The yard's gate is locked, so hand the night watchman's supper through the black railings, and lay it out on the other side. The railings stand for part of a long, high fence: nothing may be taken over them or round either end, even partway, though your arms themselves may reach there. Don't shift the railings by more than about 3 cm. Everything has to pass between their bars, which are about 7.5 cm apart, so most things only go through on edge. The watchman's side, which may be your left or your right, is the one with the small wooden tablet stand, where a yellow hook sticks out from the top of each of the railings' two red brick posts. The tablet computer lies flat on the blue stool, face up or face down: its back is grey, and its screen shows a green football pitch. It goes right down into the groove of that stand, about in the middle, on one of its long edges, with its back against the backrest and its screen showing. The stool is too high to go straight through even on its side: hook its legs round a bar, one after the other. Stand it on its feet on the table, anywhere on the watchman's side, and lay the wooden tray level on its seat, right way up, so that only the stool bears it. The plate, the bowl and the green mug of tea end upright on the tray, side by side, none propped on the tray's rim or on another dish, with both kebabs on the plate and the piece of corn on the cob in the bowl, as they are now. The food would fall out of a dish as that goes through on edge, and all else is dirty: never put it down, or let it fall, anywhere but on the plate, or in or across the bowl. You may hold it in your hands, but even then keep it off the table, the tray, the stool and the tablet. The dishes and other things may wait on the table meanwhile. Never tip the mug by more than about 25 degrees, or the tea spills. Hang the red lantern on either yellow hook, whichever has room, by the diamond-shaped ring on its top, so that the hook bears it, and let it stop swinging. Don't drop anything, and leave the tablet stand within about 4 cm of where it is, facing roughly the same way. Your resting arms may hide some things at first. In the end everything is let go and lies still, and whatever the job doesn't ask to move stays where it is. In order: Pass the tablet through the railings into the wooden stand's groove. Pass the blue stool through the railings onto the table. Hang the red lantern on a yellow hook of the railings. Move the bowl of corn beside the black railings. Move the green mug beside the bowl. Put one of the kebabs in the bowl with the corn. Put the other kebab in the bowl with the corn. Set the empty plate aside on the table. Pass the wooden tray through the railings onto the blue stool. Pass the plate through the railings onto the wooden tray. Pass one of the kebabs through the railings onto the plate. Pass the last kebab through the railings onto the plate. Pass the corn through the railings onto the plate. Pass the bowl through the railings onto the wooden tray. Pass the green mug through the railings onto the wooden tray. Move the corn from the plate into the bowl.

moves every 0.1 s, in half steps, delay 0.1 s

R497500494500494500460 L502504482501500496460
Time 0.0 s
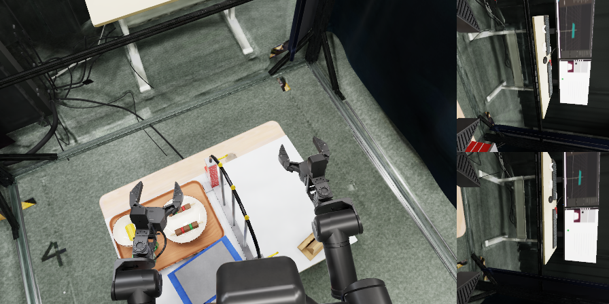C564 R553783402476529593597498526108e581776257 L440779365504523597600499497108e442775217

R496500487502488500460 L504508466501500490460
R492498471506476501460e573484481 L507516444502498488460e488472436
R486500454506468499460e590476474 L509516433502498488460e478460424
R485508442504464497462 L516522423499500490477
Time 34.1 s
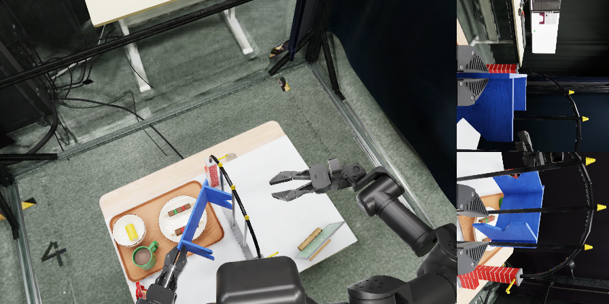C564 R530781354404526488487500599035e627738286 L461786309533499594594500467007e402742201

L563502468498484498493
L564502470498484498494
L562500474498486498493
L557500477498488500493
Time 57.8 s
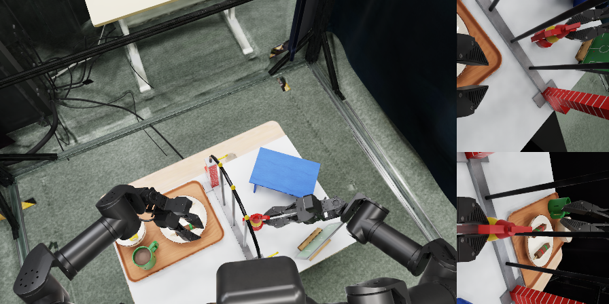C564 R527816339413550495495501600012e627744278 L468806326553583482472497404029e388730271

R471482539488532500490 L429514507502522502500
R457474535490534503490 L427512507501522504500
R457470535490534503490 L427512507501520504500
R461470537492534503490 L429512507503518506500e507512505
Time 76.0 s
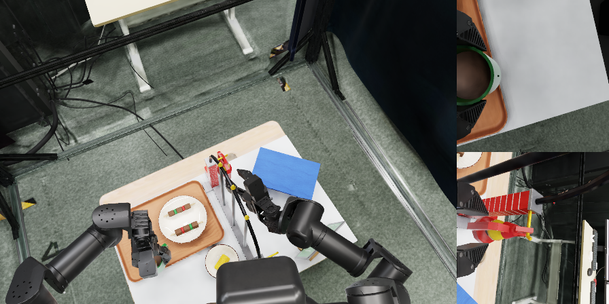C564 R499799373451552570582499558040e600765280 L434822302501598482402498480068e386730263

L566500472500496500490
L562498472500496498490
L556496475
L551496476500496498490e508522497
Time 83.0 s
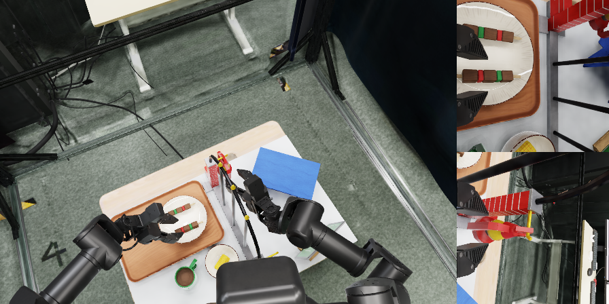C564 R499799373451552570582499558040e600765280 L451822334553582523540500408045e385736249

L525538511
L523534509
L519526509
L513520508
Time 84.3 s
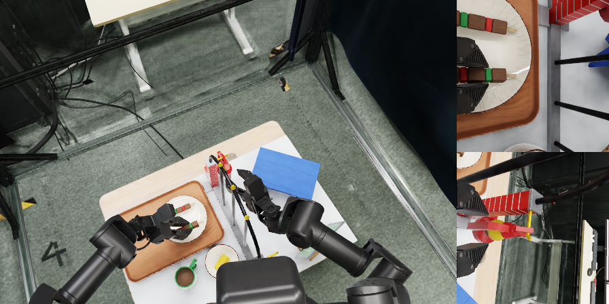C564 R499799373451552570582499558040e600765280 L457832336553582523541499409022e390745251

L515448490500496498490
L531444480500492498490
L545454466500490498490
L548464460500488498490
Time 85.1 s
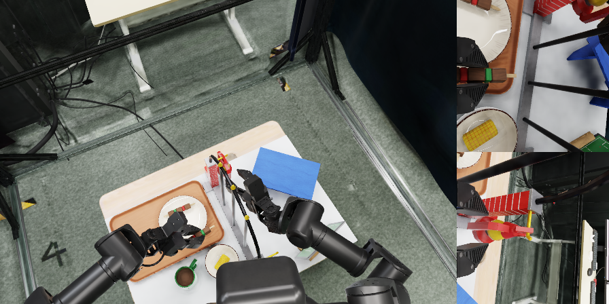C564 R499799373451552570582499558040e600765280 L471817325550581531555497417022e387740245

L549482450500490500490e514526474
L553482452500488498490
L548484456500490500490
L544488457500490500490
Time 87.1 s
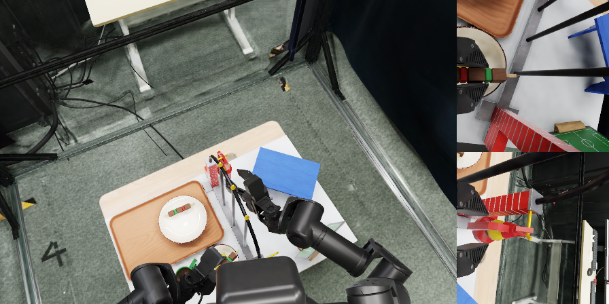C564 R499799373451552570582499558040e600765280 L493816303540581542572500431023e399756232

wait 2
L500508498
L500516498
L501522496
L499522496
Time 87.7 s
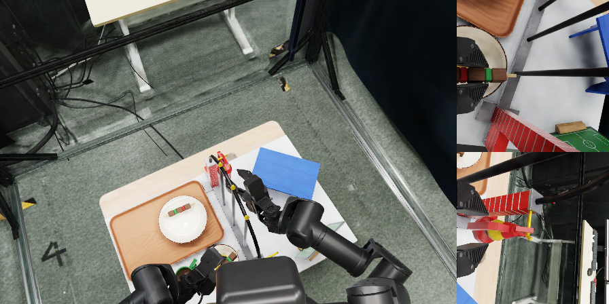C564 R499799373451552570582499558040e600765280 L493818303540581542572500431023e399756232

L499522496
L499522496
L501514496498500500522
L501504496498500500522
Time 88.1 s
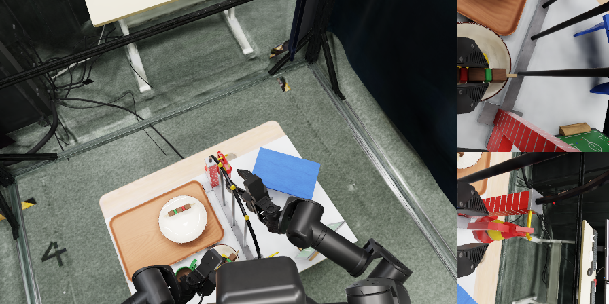C564 R499799373451552570582499558040e600765280 L493822303540581542572500431023e399756231

L500500498500500500520
L500498500500500500509
L493484491
L486468484
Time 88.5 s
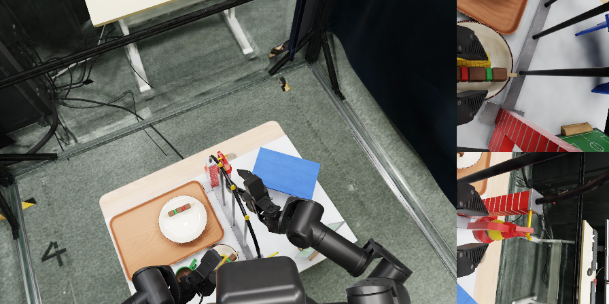C564 R499799373451552570582499558040e600765280 L493822302541582541572499431043e398755231

L474452482500502500493
L468442484500504500493
L465466522500508500494
L469494554498512498500
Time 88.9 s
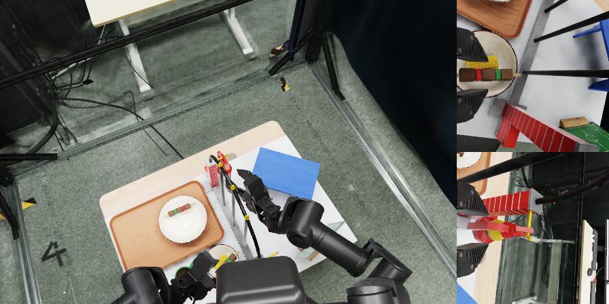C564 R499799373451552570582499558040e600765280 L488814299542582539570497429038e392748231

L460512573498512498500
L454514573498512498500
L451514564498512498500
L450514562500512498500
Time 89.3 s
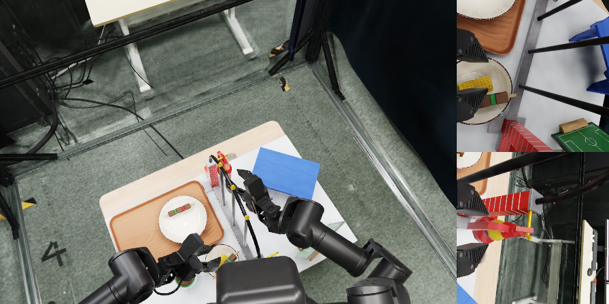C564 R499799373451552570582499558040e600765280 L482815310549581532563493422037e389744238

L446514555502510498500
L445512553502510498500
L441512549502510498500
L439510550502508498500
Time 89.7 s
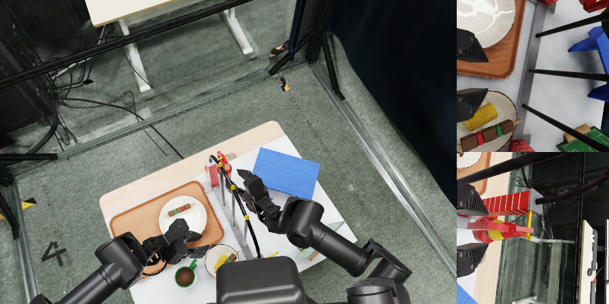C564 R499799373451552570582499558040e600765280 L472817321553580528555493417037e386740242

L437510548502506498500
L439506549504506497500
L438506544506506497500
L438506542506506497500
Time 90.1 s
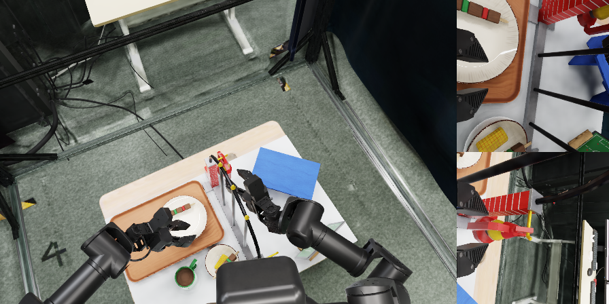C564 R499799373451552570582499558040e600765280 L460818330557577527550493414037e385738244

L442506541504506497500
L446504539504504497500
L455502536506502497500
L457502535506502497500
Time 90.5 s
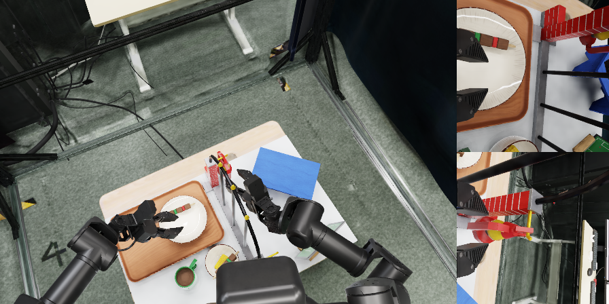C564 R499799373451552570582499558040e600765280 L449819337560575527546495411037e386739246

L465502534504502497500
L470502530504502497500
L483500520
L486502516
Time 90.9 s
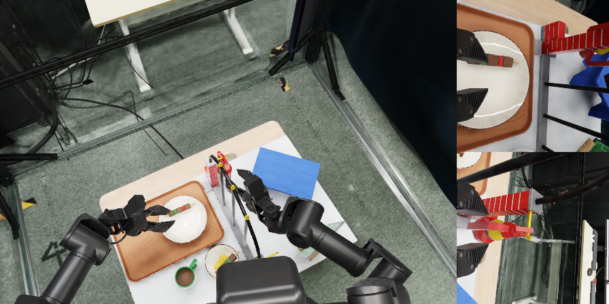C564 R499799373451552570582499558040e600765280 L442820343562573528544497410037e387741248

L488502517504500499500
L488502517
L492504515502500498500
L496502516503502496500
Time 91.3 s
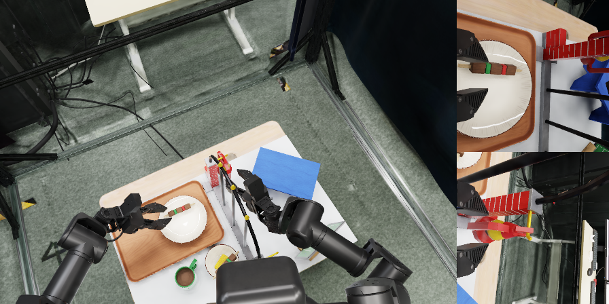C564 R499799373451552570582499558040e600765280 L440820346563572530544499410037e388743249

L496504514
L498508514
L506508513
L507504507
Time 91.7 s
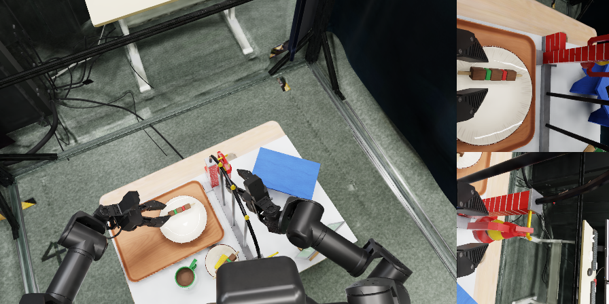C564 R499799373451552570582499558040e600765280 L439822348564571530543499410037e390745251

L504500503
hold
hold
L511510506502502498500
L521520511
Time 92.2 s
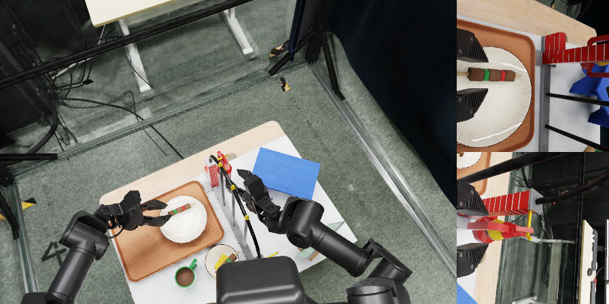C564 R499799373451552570582499558040e600765280 L440822349564571530543499410037e391746252

L529528512500504500500
L526528514
L522520513
L515516508
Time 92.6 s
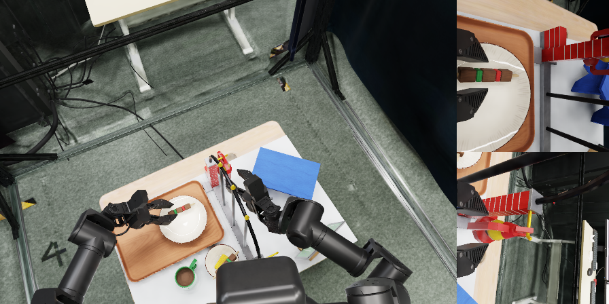C564 R499799373451552570582499558040e600765280 L444827351565571529541500409037e395750255

L511512509
L511510508
L507504505500502498463
L502502502500502498463
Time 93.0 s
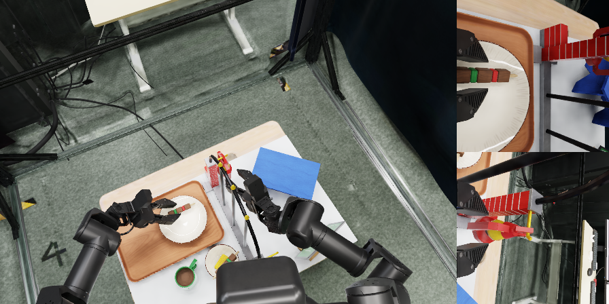C564 R499799373451552570582499558040e600765280 L447830352565570529541499409033e397752257

L500502502500500500472
L500502502500500502479
L500502502500500502479
L500502500500500500479
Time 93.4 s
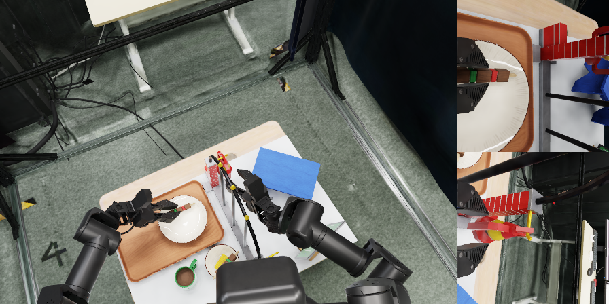C564 R499799373451552570582499558040e600765280 L447830353565570528540499408022e397752257

L502484498
L502466498
L518456486496498501490
L536458470492496501490
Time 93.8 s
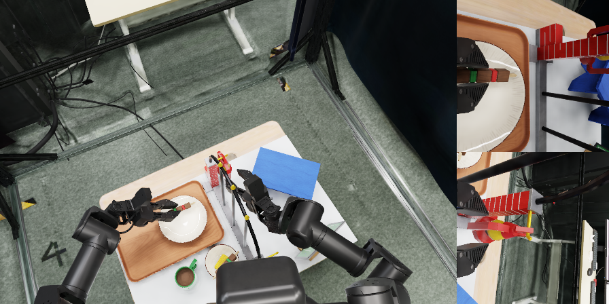C564 R499799373451552570582499558040e600765280 L447826352565571528541498409022e395751256

L554468457490498499490
L554476455490498499490
L557482453490498499490
L554482455492498501490
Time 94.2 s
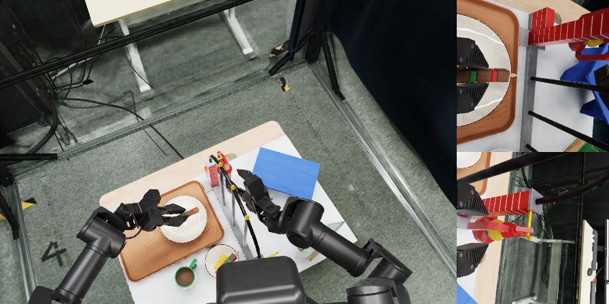C564 R499799373451552570582499558040e600765280 L457820344565572525544491410022e392747252

L553484452494496499490
L553482450496494499490
L549484446498494500490
L547480446502494500490e495496461
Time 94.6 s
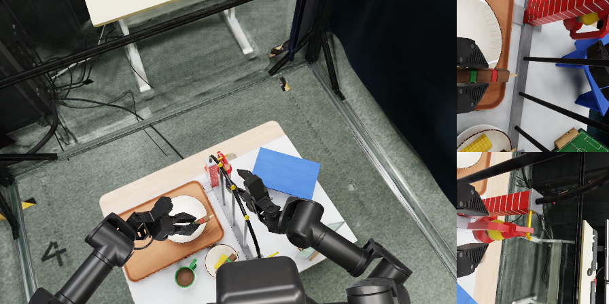C564 R499799373451552570582499558040e600765280 L467817335564573525548488413022e390745248

L542484443504492501490e494494457
L542484441504492499490
L534488442504494501490
L531488446506496503490
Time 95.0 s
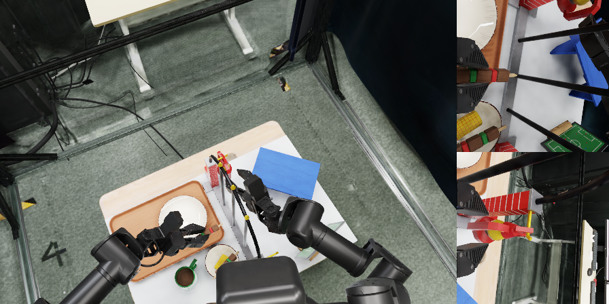C564 R499799373451552570582499558040e600765280 L475814325562572531553491416022e388743240

L529490449506496501490
L527492451506496501490
L522498456504496501490
L521498460504496501490
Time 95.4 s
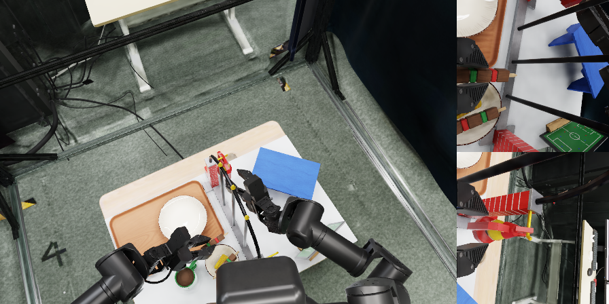C564 R499799373451552570582499558040e600765280 L480812316559572536556495417022e386739235

L511500475
L511500477502498500490
L508502483
L509502479502500500490
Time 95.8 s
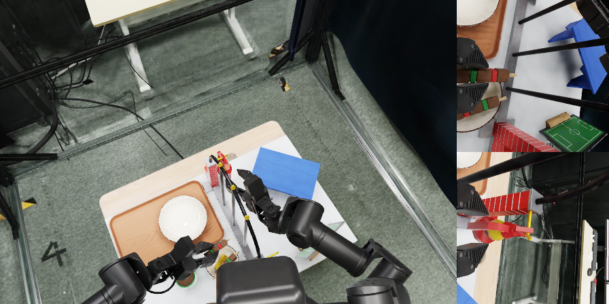C564 R499799373451552570582499558040e600765280 L483812312558571540558498419022e386738232

L506504483504500501490
L506508483e504502484
L506510485500498500490e506506485
L507508491
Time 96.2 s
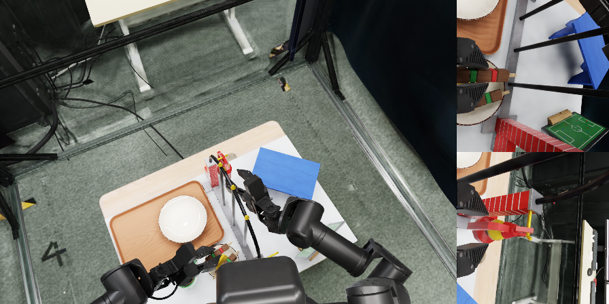C564 R499799373451552570582499558040e600765280 L484813309558571541558499419022e386737230

L505510493
L503508494
L500504498
hold
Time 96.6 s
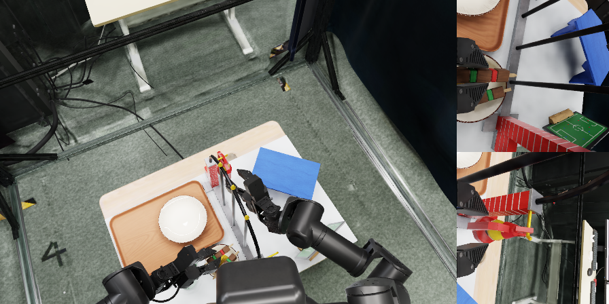C564 R499799373451552570582499558040e600765280 L484815308557570542559499419022e387738229

hold
L502510498
L500522498
L500526498498498502490
L500526500
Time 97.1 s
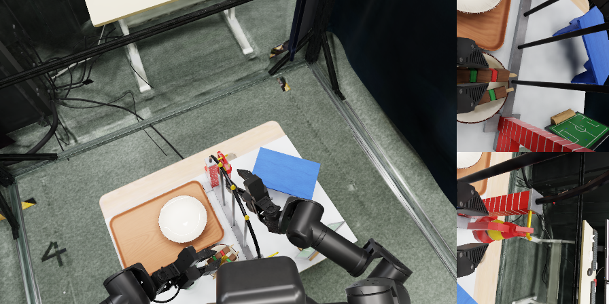C564 R499799373451552570582499558040e600765280 L484817307557571541559499419022e388740228

L502514500500500500515
L500504500500500500515
L500498502500500500514
L498498502500500500506
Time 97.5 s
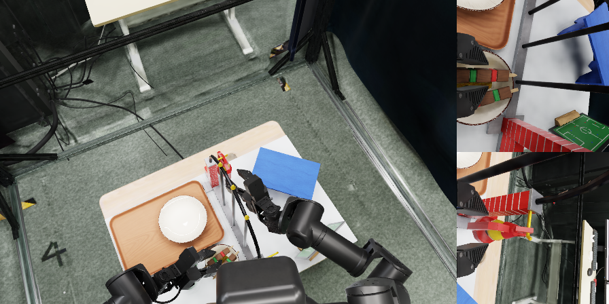C564 R499799373451552570582499558040e600765280 L484820307557571541560499420032e388741228

L489486494
L480474485
L472468484498500500489
L468466486494498499489
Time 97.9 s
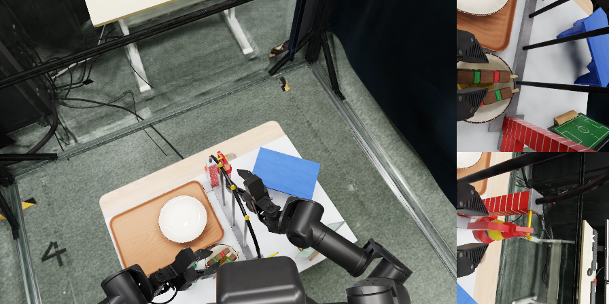C564 R499799373451552570582499558040e600765280 L482817306557571541560498420034e386736229

L464486515484496498491
L465508540474496495500
L455514563475492493500
L451512564477490493500
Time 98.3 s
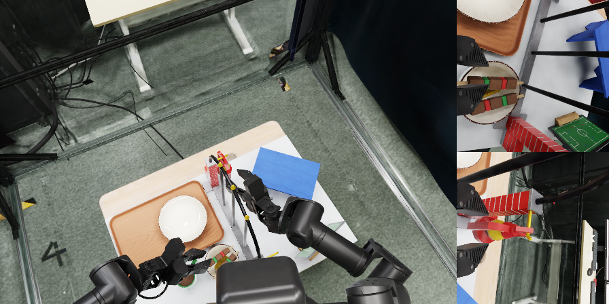C564 R499799373451552570582499558040e600765280 L475815308559574531561484423025e383732232

L446514557477490491500
L444512555477490489500
L439512550477488489500
L439510547477486489500
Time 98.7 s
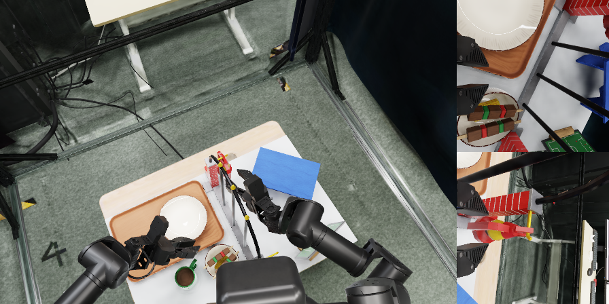C564 R499799373451552570582499558040e600765280 L465818318563574522564466431025e386738237

L438510542475484489500
L438510540476484487500
L436508540476482487500
L435508536476482487500
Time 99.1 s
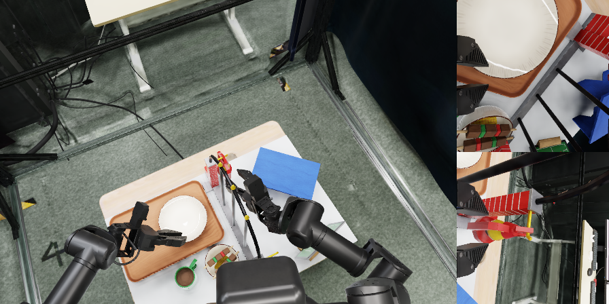C564 R499799373451552570582499558040e600765280 L453820325568572515566448446025e388742243

L435506534478480487500
L435508532477480489500
L442506529478480487500
L446506527478480487500
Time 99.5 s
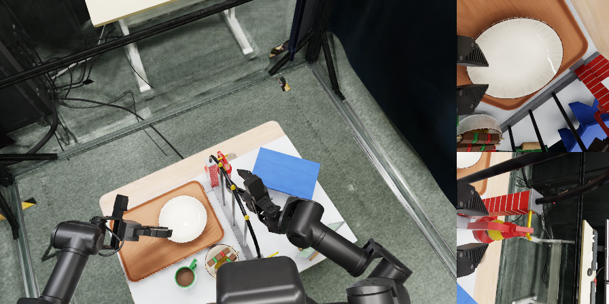C564 R499799373451552570582499558040e600765280 L441822330573567512566434464025e390744250

L449506524479480489500
L452506524479480491500
L459506521481480491500
L467506520483482492500
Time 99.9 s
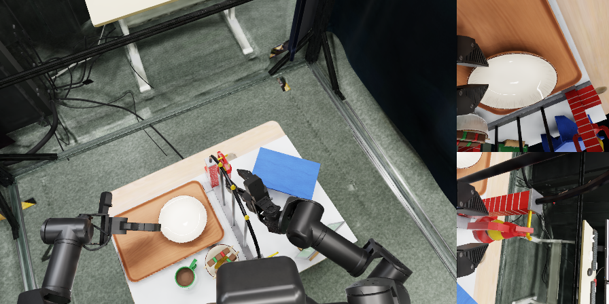C564 R499799373451552570582499558040e600765280 L431823335577563513564425484025e392746257

L478504511489488494500
L484504512490490497500
L485506510489490494500
L487506510489490494500
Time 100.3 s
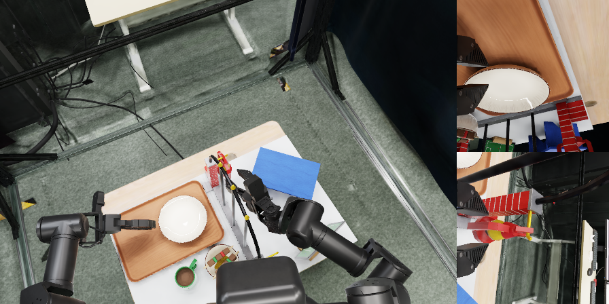C564 R499799373451552570582499558040e600765280 L426824337578561514562421497025e394746262

L491504507494494497500
L495504507494492497500
L497510508490490497500
L499508508492492497500
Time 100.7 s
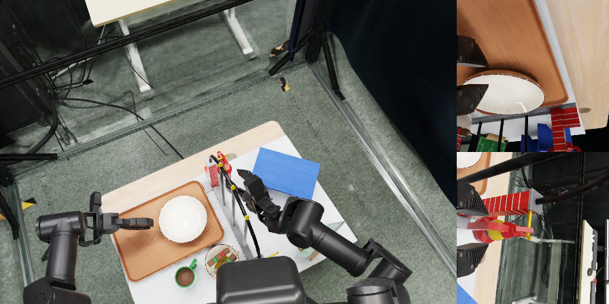C564 R499799373451552570582499558040e600765280 L425825338579560515560420505025e395747265

L503506506494496497500
L505506505496496497500
L506504503
hold
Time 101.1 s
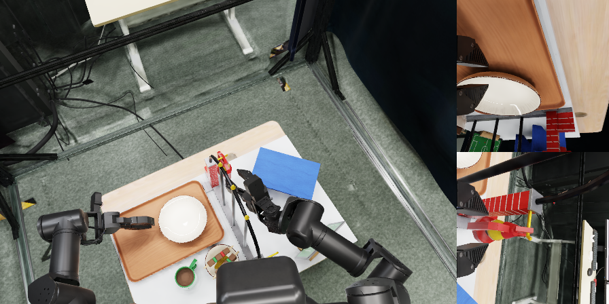C564 R499799373451552570582499558040e600765280 L425827339579559516558419510025e397748268

hold
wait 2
L512510502
L524518505498500502500
L533524506
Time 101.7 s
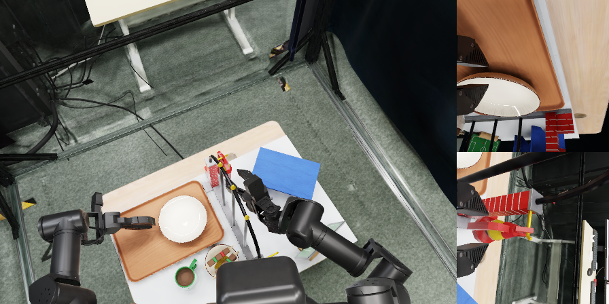C564 R499799373451552570582499558040e600765280 L427828340579559516558419511025e398748268

L533524506
L526520503
L520512503
L514510504
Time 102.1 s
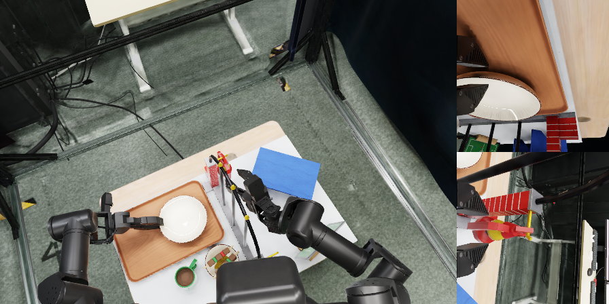C564 R499799373451552570582499558040e600765280 L432832340579560515558420511025e401751269

L514508504
L508506503500500500475
L502502502500500500475e497494506
L500500502500500500483
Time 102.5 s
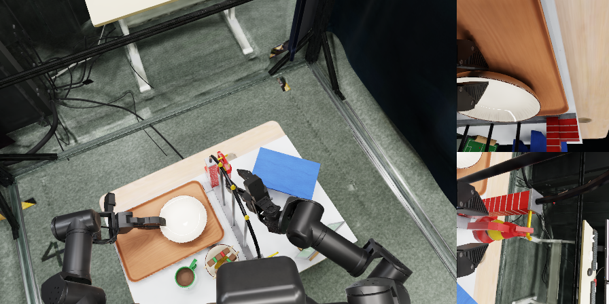C564 R499799373451552570582499558040e600765280 L435834341579559515558420512014e402752269

L496498501502502500491
L496496503502500500491
L497496504500500500491
L496480501
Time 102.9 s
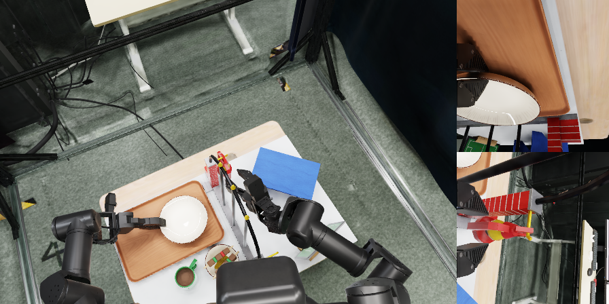C564 R499799373451552570582499558040e600765280 L435834341579559515558420511010e401752269

L498462500
L494450481505498491491
L493452461508496483491
L484470439506494483491
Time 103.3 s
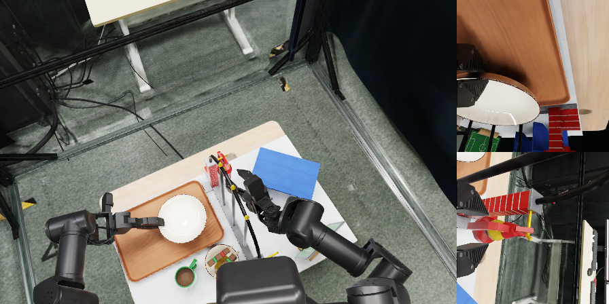C564 R499799373451552570582499558040e600765280 L434827338581556516555417511010e398750265

L484476435506496483491
L478484435506498483491
L476486434506498483491
L474492434504498486491
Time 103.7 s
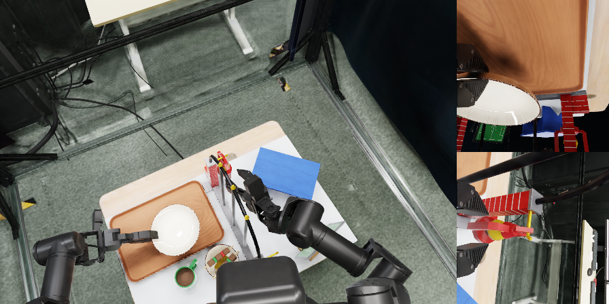C564 R499799373451552570582499558040e600765280 L430823325587545521544411508010e392748252

L472494436502500486491
L472494438502502488491
L470498438501502490491
L468500435501504492491
